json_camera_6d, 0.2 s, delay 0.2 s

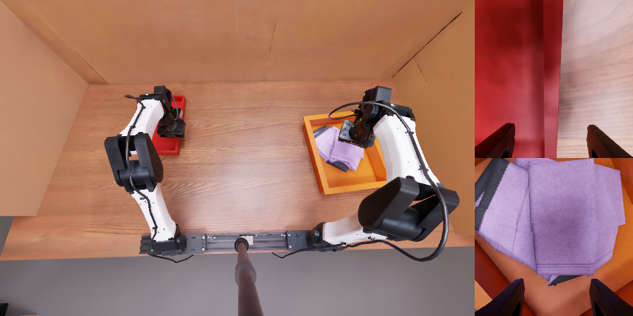R 415 -67 699, 23 17 96, 90 33 -27, 44. L -265 -94 829, 0 34 94, 100 1 -1, 49. Camera 796, 0 -33 -94
{"right": {"position": [0.415, -0.067, 0.699], "rotation": [0.366, -0.927, 0.077, 0.902, 0.333, -0.273], "gripper": 0.044}, "left": {"position": [-0.265, -0.094, 0.829], "rotation": [0.015, -0.941, 0.337, 1.000, 0.013, -0.009], "gripper": 0.049}}

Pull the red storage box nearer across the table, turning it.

{"right": {"position": [0.401, -0.056, 0.727], "rotation": [0.342, -0.926, 0.158, 0.904, 0.278, -0.326], "gripper": 0.041}, "left": {"position": [-0.263, -0.084, 0.841], "rotation": [0.012, -0.935, 0.354, 1.000, 0.007, -0.015], "gripper": 0.048}}
